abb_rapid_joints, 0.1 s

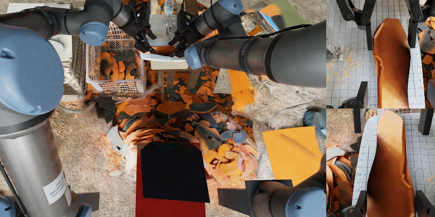R joints -63 -130 -100 -20 123 -57, 619 -65 14, 2 61 -79, 100 -3 0, 54. L joints -98 -127 -93 -48 54 84, 622 10 45, -4 -58 -81, -100 6 1, 64. Camera 74 -9 758, 35 -2 -94, -2 -100 1
T_ROB_R: MoveAbsJ [-63.4,-129.9,-99.8,-20.3,122.9,-56.9], vmax, fine, tool0;
T_ROB_R: g_MoveTo 54.2;
T_ROB_L: MoveAbsJ [-97.9,-126.5,-92.6,-47.9,54.4,83.6], vmax, fine, tool0;
T_ROB_L: g_MoveTo 63.7;

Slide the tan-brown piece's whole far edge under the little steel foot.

T_ROB_R: MoveAbsJ [-64.2,-129.3,-100.1,-21.2,123.2,-57.8], vmax, fine, tool0;
T_ROB_R: g_MoveTo 47.0;
T_ROB_L: MoveAbsJ [-97.9,-127.1,-91.8,-48.0,54.1,83.6], vmax, fine, tool0;
T_ROB_L: g_MoveTo 63.5;
